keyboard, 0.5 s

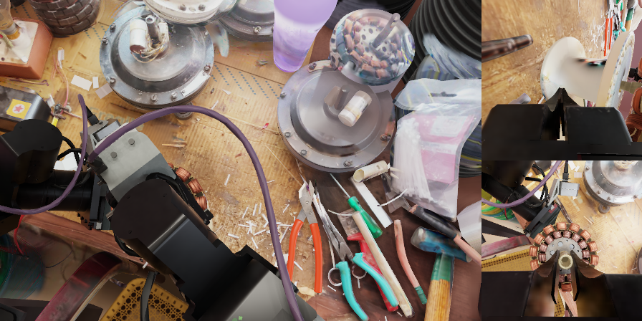R -110 579 132, -51 58 63, 77 -1 64, 15. L -152 726 137, 84 54 7, 53 -77 -36, 0. Camera 748, 0 95 30, 100 0 0

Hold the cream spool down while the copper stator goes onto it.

R> d1 f19 x15
